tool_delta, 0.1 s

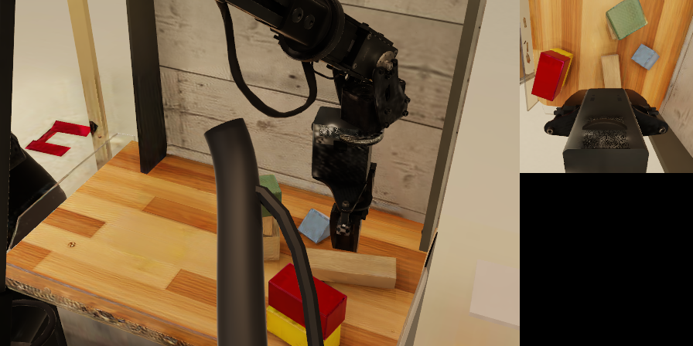R 83 374 438, 2 100 1, 29 -2 96, 44. Camera 453, 0 59 81, 100 0 0

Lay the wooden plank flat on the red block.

R501519530501501485501
